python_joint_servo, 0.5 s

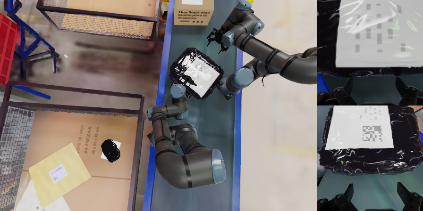R joints -91 -71 -138 -71 118 -110, 265 -321 528, -13 47 -87, 96 27 0, 88. L joints -116 -72 -155 -29 75 45, 177 -9 456, 9 -35 -93, -96 -28 1, 87. Camera 14 310 1662, 14 -10 -99, -59 -81 0
right.servo_j([-1.596, -1.238, -2.404, -1.233, 2.052, -1.919])
right.gripper.move(0.088)
left.servo_j([-2.026, -1.257, -2.704, -0.504, 1.301, 0.791])
left.gripper.move(0.087)

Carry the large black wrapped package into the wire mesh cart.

right.servo_j([-1.596, -1.244, -2.471, -1.159, 2.051, -1.918])
left.servo_j([-2.013, -1.216, -2.739, -0.517, 1.295, 0.813])
